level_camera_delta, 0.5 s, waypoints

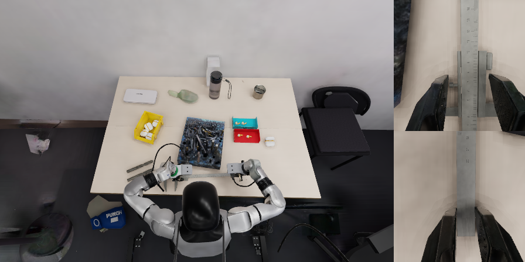R 189 1063 280, -41 91 -1, -5 -1 100, 17. L -84 1056 268, 37 93 2, 4 0 -100, 38. Camera 1076, -1 89 45, 100 1 0

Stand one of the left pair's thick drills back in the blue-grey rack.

R500500500500500500483 L498491498499500501501
